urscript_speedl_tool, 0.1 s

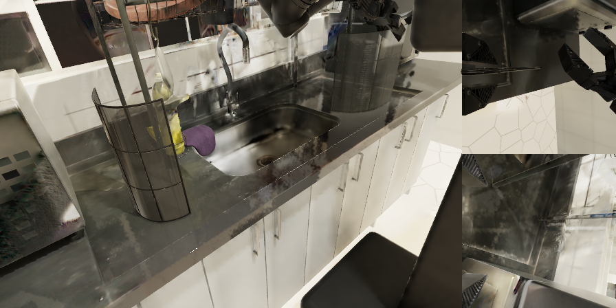R 669 184 1174, -68 60 42, 51 -1 86, 103. L 560 199 1008, 68 62 39, 51 -1 -86, 25. Camera 462, -5 53 85, 99 10 0

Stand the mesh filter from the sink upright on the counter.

speedl(in_tool([0.000, 0.000, 0.000, 0.00, 0.00, 0.00]), a=5) # right
rq_move(0) # right
speedl(in_tool([0.000, 0.000, 0.000, 0.00, 0.00, 0.00]), a=5) # left
rq_move(190) # left
